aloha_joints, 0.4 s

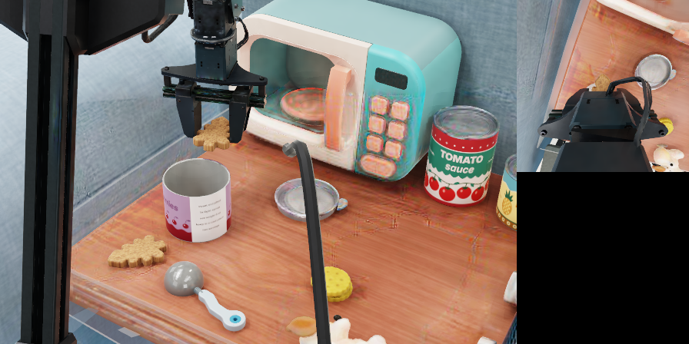R joints 24 22 -6 0 73 0, 349 159 88, -1 -1 -100, 40 -91 0, 34. Camera -163 -275 495, 66 49 -57, 60 -80 0
[0.425, 0.380, -0.108, 0.004, 1.276, 0.008, 0.69]

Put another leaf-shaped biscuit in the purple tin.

[0.446, 0.211, 0.101, 0.004, 1.222, -0.083, 0.63]
